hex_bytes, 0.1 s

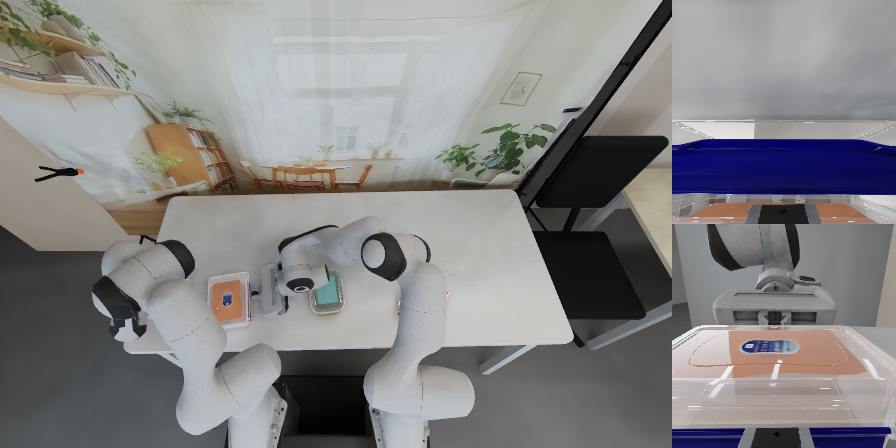R -307 1193 510, -94 32 -14, -15 0 99, 0. L -492 1194 471, 94 32 15, -16 1 99, 0. Camera 1255, -1 82 57, 100 1 0

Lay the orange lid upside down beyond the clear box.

800800800800800800FFF800800800800800800FFF
